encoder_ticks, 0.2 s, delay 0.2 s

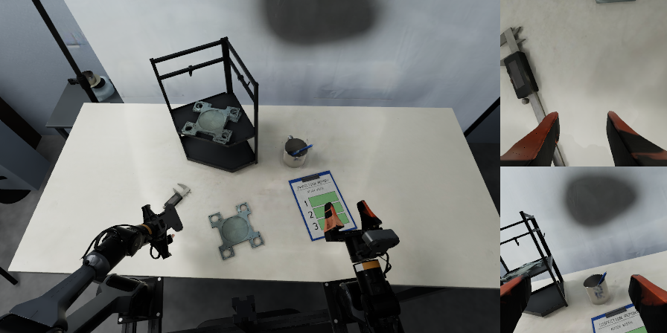R joints 5 2 0 -3 2 25, 186 -260 252, 98 19 6, 20 -91 -37, 100. L joints -19 59 -14 3 24 46, 193 243 52, 40 -13 -91, -84 -45 -30, 45. Camera -102 -38 920, 52 2 -86, 2 -100 -2
2107,2071,2043,2010,2068,2327,100,1836,2715,1886,2082,2318,2574,45

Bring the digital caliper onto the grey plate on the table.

2107,2071,2043,2010,2068,2327,100,2272,2803,1792,1771,2471,2995,45
